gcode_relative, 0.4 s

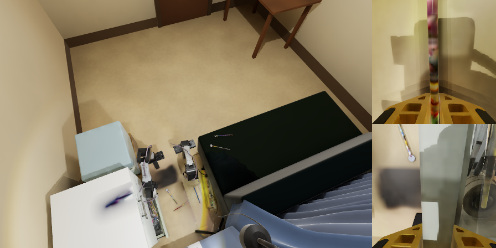R 257 -237 183, -1 3 -100, 1 -100 -3, 20. L 198 160 -113, 5 17 -98, 34 -93 -14, 5. Camera 609 -64 1914, -43 17 -89, 36 93 0

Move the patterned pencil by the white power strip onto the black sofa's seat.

T1 G91 G1 X0.0 Y0.0 Z0.0 A0.0 B0.0 C0.0 S0.0
T2 G91 G1 X2.0 Y-0.4 Z0.0 A0.0 B0.2 C0.0 S0.0
